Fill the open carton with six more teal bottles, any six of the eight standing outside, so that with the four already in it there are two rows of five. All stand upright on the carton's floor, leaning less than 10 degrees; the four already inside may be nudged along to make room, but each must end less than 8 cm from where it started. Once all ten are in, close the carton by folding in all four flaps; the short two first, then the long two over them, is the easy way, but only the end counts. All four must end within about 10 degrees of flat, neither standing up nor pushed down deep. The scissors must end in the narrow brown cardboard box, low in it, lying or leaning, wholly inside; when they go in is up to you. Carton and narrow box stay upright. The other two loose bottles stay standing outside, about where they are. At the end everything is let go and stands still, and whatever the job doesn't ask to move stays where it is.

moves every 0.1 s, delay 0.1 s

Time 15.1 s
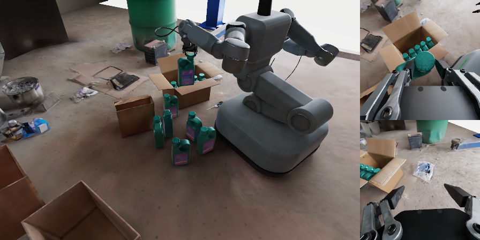C543 R642687663438560550564502577102e727636543 L521645572517577562596500473048e545590443

L518510565500530500490
L518513565500530499490e406520577
L516513566500529499490e419519588
L515511567500528499490
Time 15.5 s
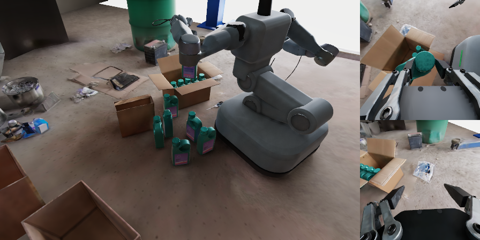C543 R642687663438560550564502577102e727636543 L530651599542577548575500434048e506595472

L514512566500528500490
L513513566500528500490
L513514567499528499490
L512515566499527499490e494490610
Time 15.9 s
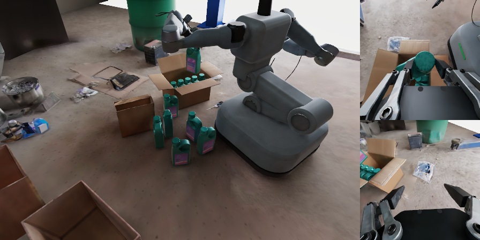C543 R642687663438560550564502577102e727636543 L539655626559577525539500408048e490597514

L510515564500525500490e508486607
L503510550500518501490
L501506537499512500490
L498504519499505500490
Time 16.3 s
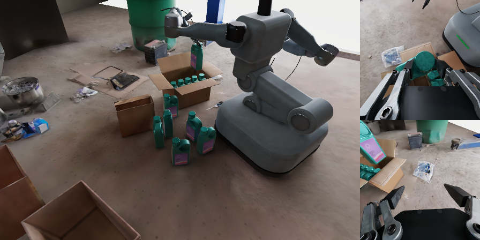C543 R642687663438560550564502577102e727636543 L544660646564577506509500400048e491594547

L498503507e503493508
L497501499e500493499
hold
hold
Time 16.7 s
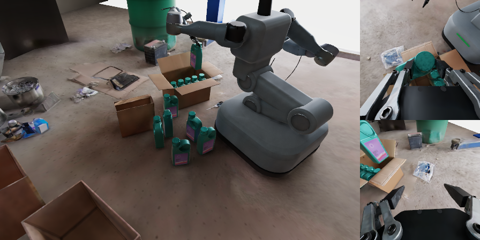C543 R642687663438560550564502577102e727636543 L543661648564577505509499400048e493593553

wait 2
L501512501
L501525501
L501538499
L502542500e503503507
